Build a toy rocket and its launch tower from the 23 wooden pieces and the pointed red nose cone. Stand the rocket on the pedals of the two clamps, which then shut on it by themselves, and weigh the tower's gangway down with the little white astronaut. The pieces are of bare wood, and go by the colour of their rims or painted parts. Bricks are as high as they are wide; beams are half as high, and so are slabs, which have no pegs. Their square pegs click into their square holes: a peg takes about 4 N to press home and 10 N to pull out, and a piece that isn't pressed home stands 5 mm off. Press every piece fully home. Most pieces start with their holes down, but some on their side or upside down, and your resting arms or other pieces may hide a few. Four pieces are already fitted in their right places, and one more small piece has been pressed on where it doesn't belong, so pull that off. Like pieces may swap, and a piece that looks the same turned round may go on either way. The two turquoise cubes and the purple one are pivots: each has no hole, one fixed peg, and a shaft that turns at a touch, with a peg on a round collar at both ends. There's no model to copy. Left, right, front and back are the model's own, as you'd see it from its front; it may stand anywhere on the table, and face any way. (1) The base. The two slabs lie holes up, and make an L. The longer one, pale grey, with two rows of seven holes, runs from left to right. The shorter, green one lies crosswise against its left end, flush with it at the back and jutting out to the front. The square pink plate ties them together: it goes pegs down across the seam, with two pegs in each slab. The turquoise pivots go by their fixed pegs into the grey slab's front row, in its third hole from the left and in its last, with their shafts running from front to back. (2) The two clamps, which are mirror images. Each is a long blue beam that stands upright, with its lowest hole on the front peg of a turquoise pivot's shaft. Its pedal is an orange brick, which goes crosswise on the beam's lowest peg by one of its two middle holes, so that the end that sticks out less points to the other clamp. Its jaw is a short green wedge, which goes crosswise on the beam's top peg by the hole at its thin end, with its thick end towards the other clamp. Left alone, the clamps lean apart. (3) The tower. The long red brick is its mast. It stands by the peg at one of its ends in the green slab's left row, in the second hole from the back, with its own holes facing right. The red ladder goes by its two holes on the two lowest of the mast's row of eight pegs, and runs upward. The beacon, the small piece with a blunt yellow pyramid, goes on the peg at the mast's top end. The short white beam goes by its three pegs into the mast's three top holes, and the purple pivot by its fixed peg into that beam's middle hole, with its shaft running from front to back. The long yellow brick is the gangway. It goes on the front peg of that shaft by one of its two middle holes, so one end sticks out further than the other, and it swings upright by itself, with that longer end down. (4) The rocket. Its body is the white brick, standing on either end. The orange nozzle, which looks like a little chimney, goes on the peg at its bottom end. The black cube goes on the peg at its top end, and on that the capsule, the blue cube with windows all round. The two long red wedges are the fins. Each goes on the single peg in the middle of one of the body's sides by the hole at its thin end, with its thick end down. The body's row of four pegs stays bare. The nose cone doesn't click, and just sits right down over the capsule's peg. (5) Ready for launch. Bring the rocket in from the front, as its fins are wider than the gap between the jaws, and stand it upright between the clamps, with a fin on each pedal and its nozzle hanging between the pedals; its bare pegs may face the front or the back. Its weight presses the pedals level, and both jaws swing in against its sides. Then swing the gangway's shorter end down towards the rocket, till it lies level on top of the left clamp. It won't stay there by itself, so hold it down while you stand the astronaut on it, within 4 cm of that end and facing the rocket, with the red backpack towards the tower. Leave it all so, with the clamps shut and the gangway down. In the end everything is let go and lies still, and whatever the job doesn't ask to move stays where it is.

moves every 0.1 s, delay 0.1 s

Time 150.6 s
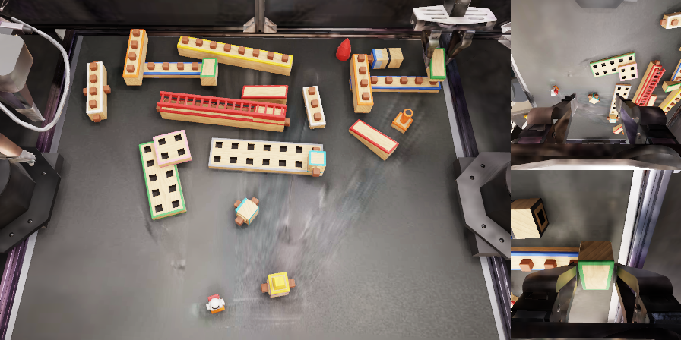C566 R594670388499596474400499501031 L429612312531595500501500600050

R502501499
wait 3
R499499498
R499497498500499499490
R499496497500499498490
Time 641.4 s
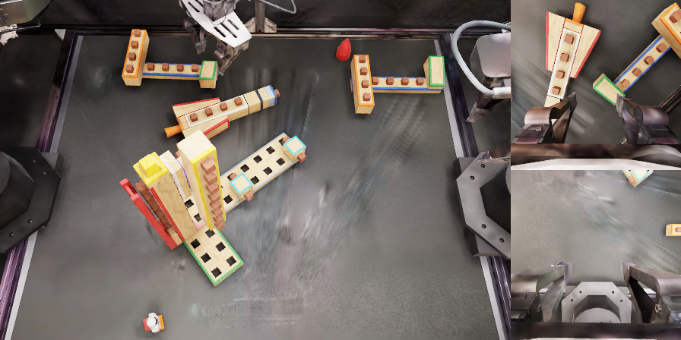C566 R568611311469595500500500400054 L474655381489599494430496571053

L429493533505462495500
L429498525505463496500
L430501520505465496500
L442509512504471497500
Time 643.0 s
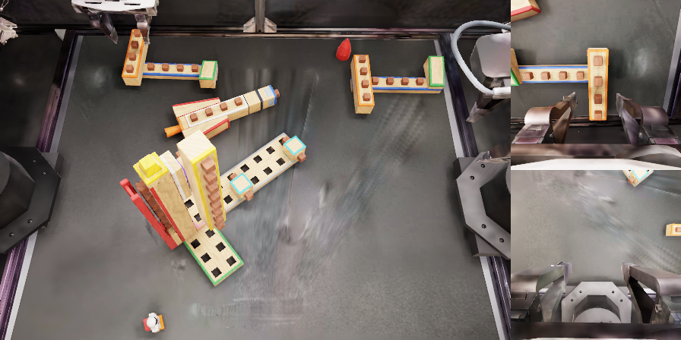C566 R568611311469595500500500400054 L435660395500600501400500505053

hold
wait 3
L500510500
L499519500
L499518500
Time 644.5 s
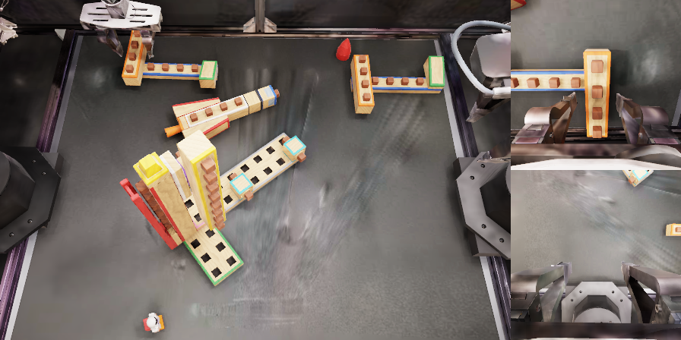C566 R568611311469595500500500400054 L435671396501600501400501505053

L500511499
L499510499
L499507498
L500504499
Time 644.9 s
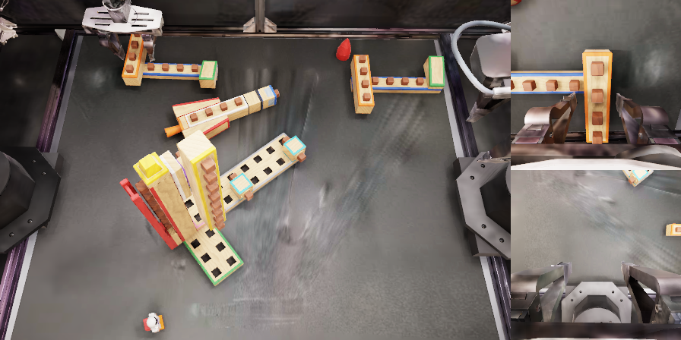C566 R568611311469595500500500400054 L435674396501600502400501505053

L500504499
L500504499
hold
hold
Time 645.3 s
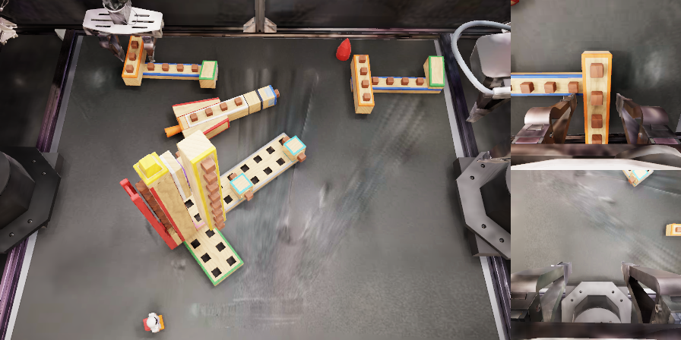C566 R568611311469595500500500400054 L435675396500600501400500505053

hold
L501500500500499500460
L500499500500499500460
L500499500500500500461
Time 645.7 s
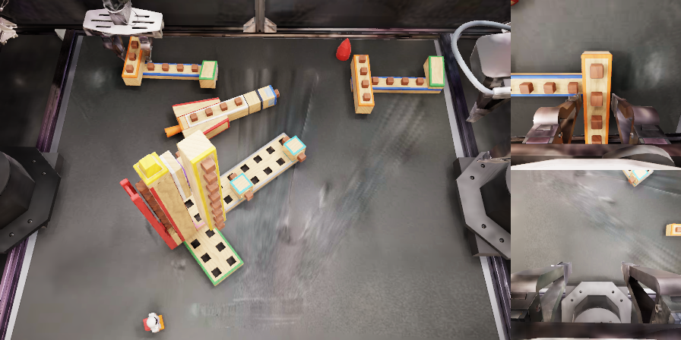C566 R568611311469595500500500400054 L435675395500600501400500505035

L500500500499500500470
L500500500499500500470
L501499501500500500470
hold
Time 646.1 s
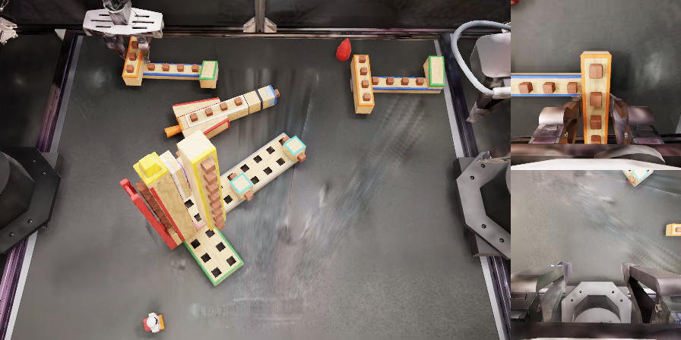C566 R568611311469595500500500400054 L435675395500600500400500504031

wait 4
R499489501501498500508 L503488500
R499478501502497501508 L506476500500499498490
R500461501503496501500 L518462495500498496490
R501449501504495502500 L531451491500497492490
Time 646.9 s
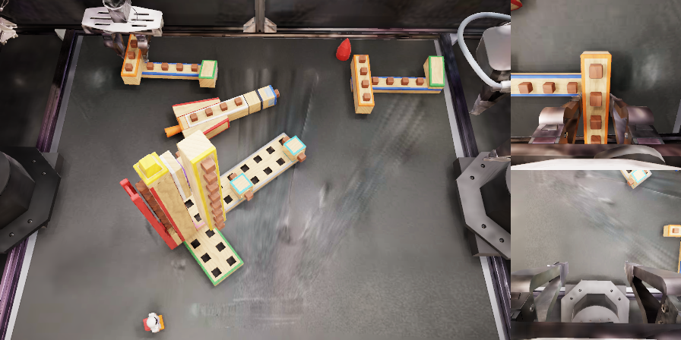C566 R569606311469595501501501400061 L435672395499600498400500503031

R505438502506493502500 L549451481499497489490
R509431502506493503500 L562455473497497486490
R510428503507492503500 L567458467496498484490
R511427504508491503500 L567458464495498484490
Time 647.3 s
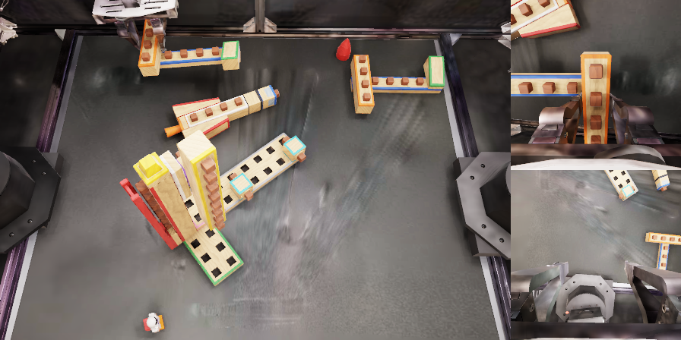C566 R570585312466594504509508401061 L450659388511599494401511497031

R490435504511487505500 L564458460494498484490
R470442503514483507500 L562456458493498484490
R450455500518481507500 L558453453492499485490
R440463498519480508500 L554451451491500485490
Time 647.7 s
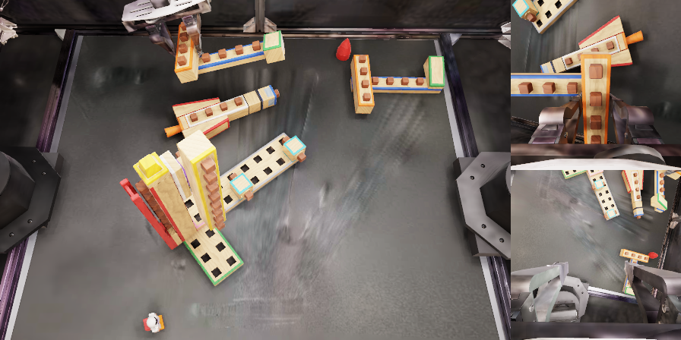C566 R565562313458590511526523406061 L471647375527595485404526492031

R433473494519481508500 L551450448490501485490
R430479492519483508500 L548449446490502485490
R431497490517486507500 L543447444489503486490
R432511490515489506500 L539446441489503487490
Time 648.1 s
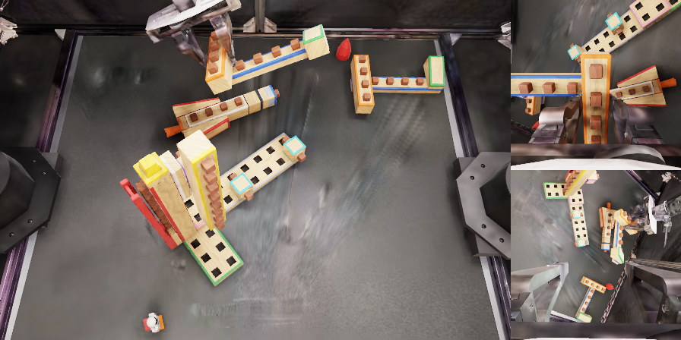C566 R541554311448583520544546423061 L487634357541587473409538487031

R438528492511492505500 L535445438488504487490
R443541493509493503500 L530443437487505487490
R451545495507494502500 L525444439487505488490
R458546497506494502500 L520446441488505490490
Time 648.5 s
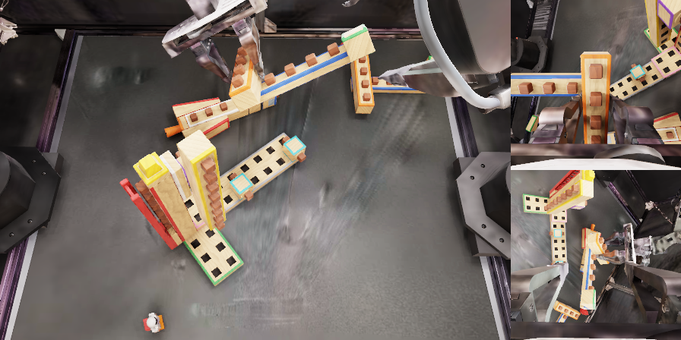C566 R519564307441577524549558435061 L498619337549577458413546483031

R467542500505496502500 L514452448489505491490
R474537500504496501500 L509456454491505492490
R482529501503498501500 L506464465493505493490
R487521502502498501500 L504468471495504494490
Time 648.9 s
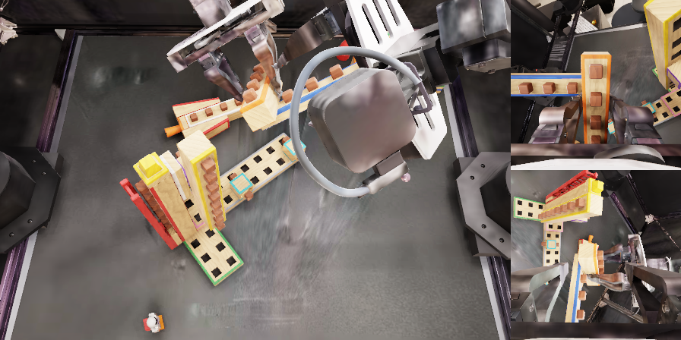C566 R507579305438575524553562442061 L503607322551567447415549481031

R494511504 L501476481497502495490
R498504505 L499483488498502496490
R501500505 L499485492499501496490
R501499504 L499487494500501497490
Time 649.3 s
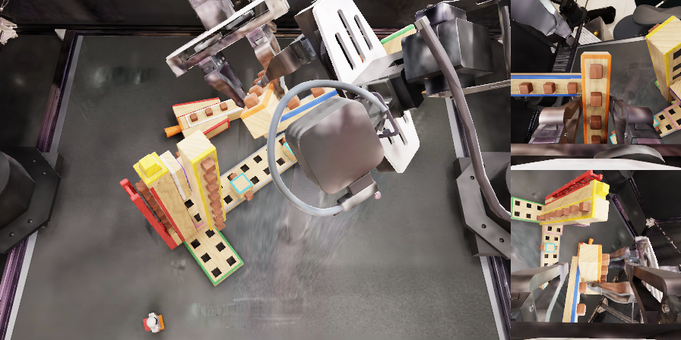C566 R504584305437574524554563444061 L504603317551564443416550480031

R502498504 L499487495500501497490
R502499504 L499488494500501497490
R502497503 L500489495500501497490
R502498503 L500493496
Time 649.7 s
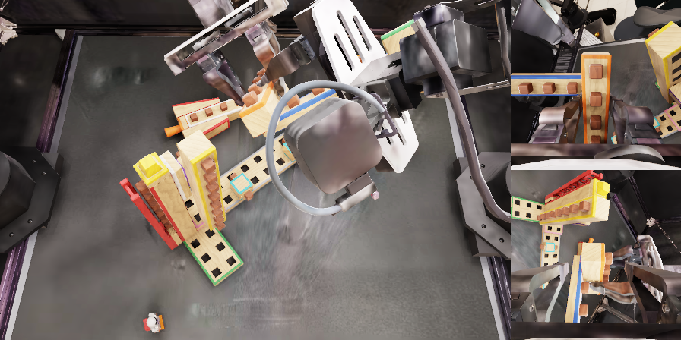C566 R504584305438575524554563444061 L504601316552563443416551481031

R501498502 L500497498
R502496501 L500498500
R502497501
R502497500
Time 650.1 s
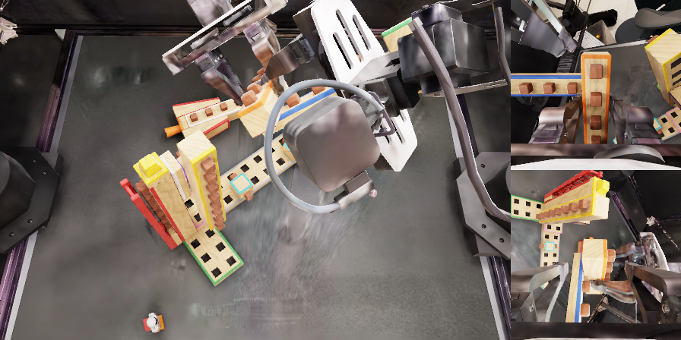C566 R504584306438575524554563444061 L504600316553563443417552481031

R501497501
hold
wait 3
R494506503
R490510505
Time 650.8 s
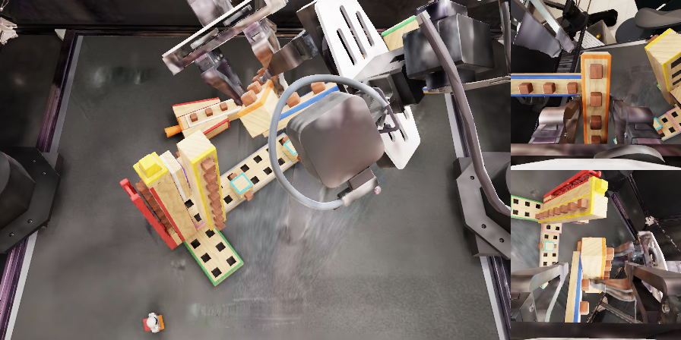C566 R504584306437574524553563444061 L504600316553563443417553481031

R487515506
R487516504501501499500
R489516502
R490516501
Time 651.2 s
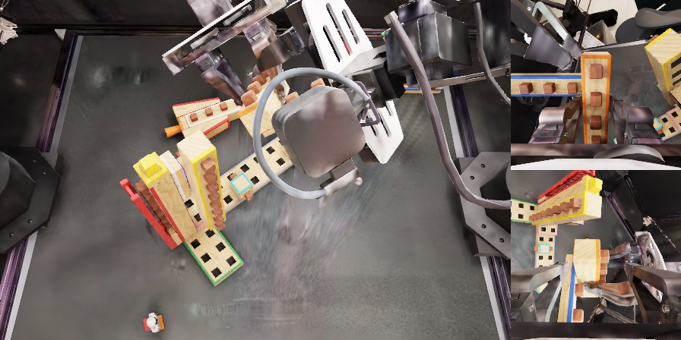C566 R502585309436573525552564443061 L504600316553563443417553481031

R491515501
R491515502
R491515501
R491515501
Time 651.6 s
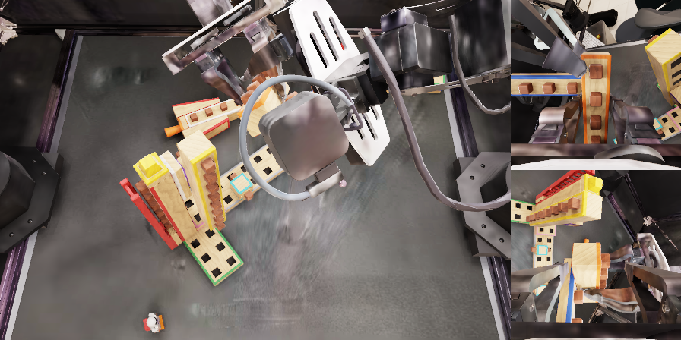C566 R500588310436573525551564443061 L504600316553563443417553481031

R493512500
R495510499
R496509498
R497509498
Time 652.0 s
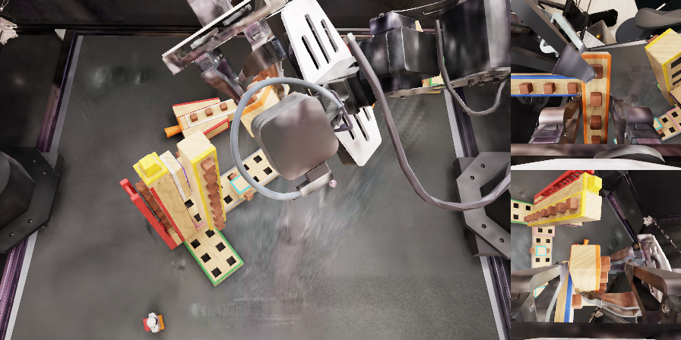C566 R498589310436573525551565443061 L504600316553563443417553481031

R497509498
R497508499
R498506498
R499504499
R499502499
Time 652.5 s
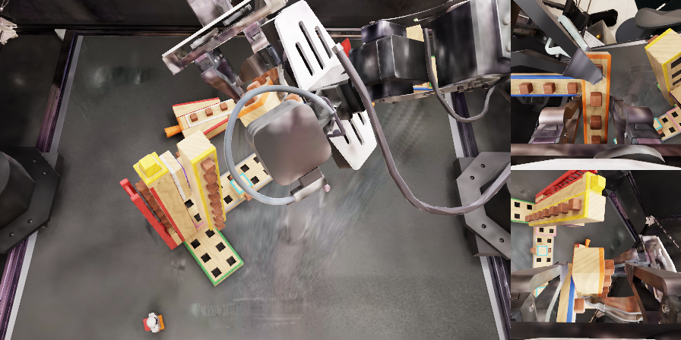C566 R498591310437574525552564444061 L504600316553563443417553481031

R499502499
hold
hold
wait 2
R500500499500499500460
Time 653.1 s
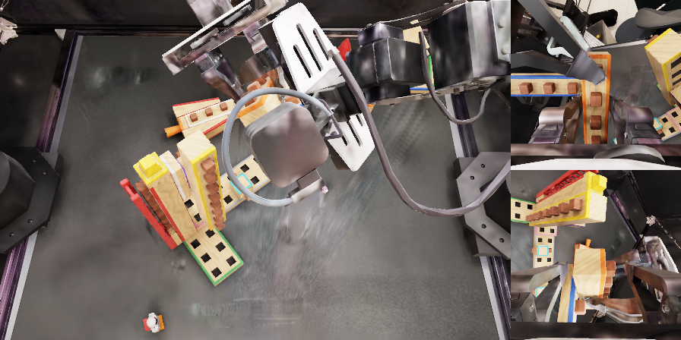C566 R498591310438574525553564444061 L504600316553563443417553481031

R501499500500499500460
R500499501500500500460
R500499500500500500460
R500499501500500500460
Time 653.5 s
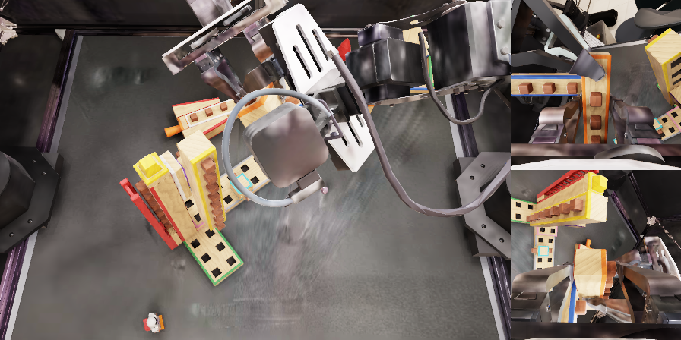C566 R498592310438574525553563443043 L504600316553563443417553481031

R500498500500500500460
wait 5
L500501499500500500523
L500500500500500500523
L500500500500500501520
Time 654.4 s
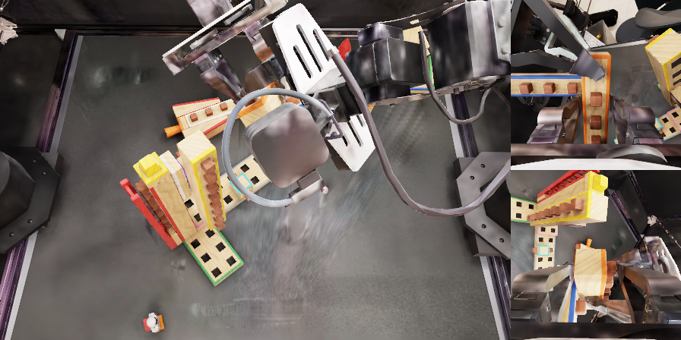C566 R498592310438574525553563443043 L504600316553562443417553481042

hold
hold
hold
L501498501
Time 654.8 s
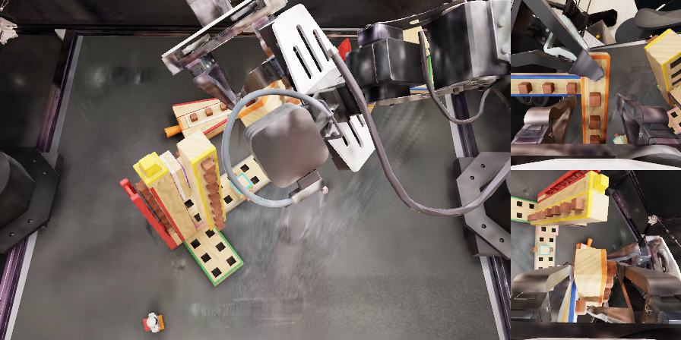C566 R498592310438575525553563443043 L503600316553563443417552481053

hold
hold
L495494507
L488485514
L478478523503505495500
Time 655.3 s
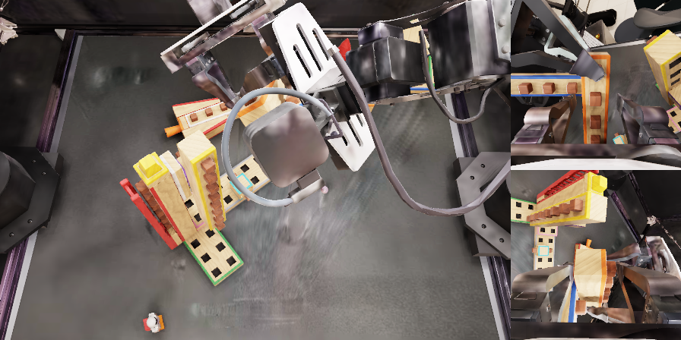C566 R498591310438574525553563443043 L503599316552563442416552482053

L470472531507509490500
L470481528512517482500
L473491521516523478500
R503510498494503499490 L475499513517525476500
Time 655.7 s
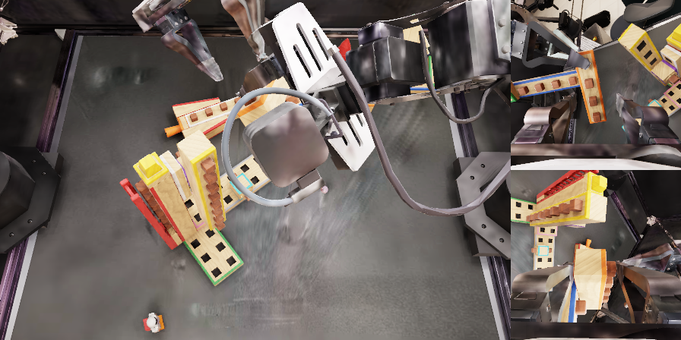C566 R498591310438574525553563444043 L494592324552562441425566502053

R506519495488506498490 L475505509517526476500
R512531491480511497490 L476505509516525475500
R516539490475514496490 L476505508515524474500
R522543487470519494490 L479507508515523474500
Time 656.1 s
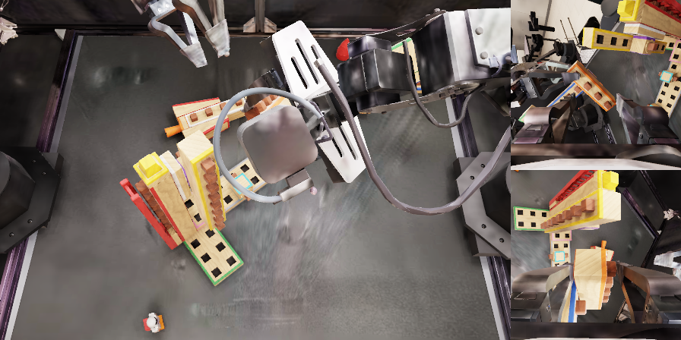C566 R499599307442579518548552429043 L486592326550559436458581541053

R526543485467522494490 L480508508515523473500
R528541484466524493490 L494526509514522472500
R528538485467525493490 L507543511513521471500
R528535485468526492490 L516562511512518473500
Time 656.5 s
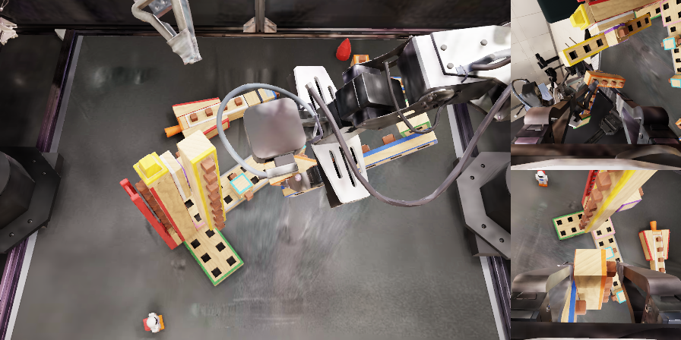C566 R507615302451587501527516405043 L482596328551553432506576564053

R528534486469527491490 L521573511512516475500
R528531485470528490490 L518580509512514476500
R527528486471529490490 L515582506513513477500
R524527487472530490490 L508582501513512479500
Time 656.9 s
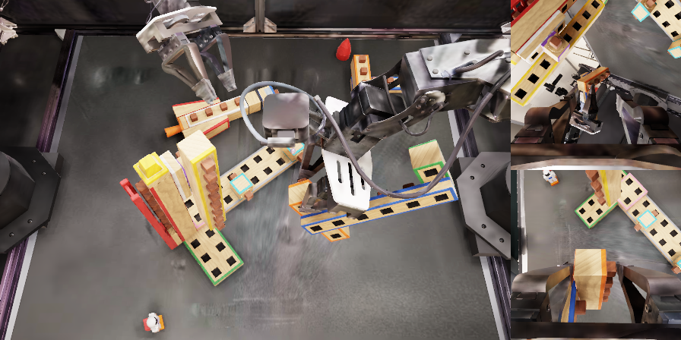C566 R515627297459590484492479403043 L489619331553548429546553571053

R521525488472530489490 L503583498514512480500
R513526490473531489490 L496579495514511482500
R507526491474531488490 L492575491514511484500
R500528493475532487490 L490564489512509488500
